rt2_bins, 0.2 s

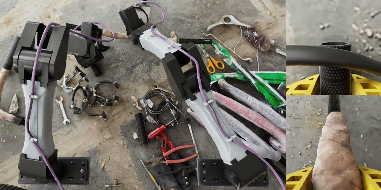R 578 21 66, 65 -3 -76, -13 -99 -7, 46. L 447 232 16, 24 13 -96, 47 -88 0, 32. Camera 54 5 921, 25 0 -97, 1 -100 0

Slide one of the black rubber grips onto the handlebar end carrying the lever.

0 128 128 128 128 128 128 255 122 125 131 128 127 128 255
